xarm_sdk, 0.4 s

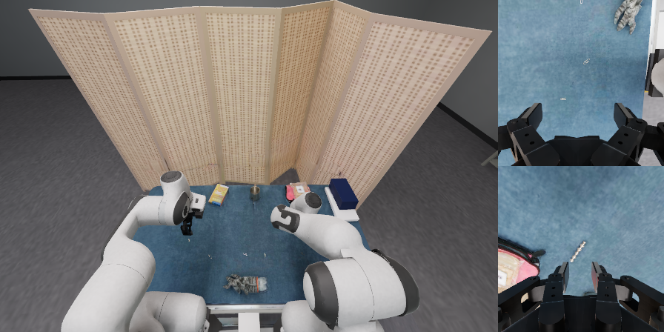R 475 -211 191, 34 11 -94, -58 81 -11, 29. L 330 258 312, -2 -2 -100, -100 -3 2, 85. Camera -89 -21 1150, 69 4 -72, 6 -100 0
right.set_servo_cartesian([475.3, -211.1, 190.9, -173.4, 19.7, -142.2])
right.set_gripper_position(289)
left.set_servo_cartesian([330.1, 257.9, 312.5, 179.0, -1.2, -88.5])
left.set_gripper_position(849)

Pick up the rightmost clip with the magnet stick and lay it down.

right.set_servo_cartesian([522.9, -189.1, 138.5, -177.0, 25.4, -160.2])
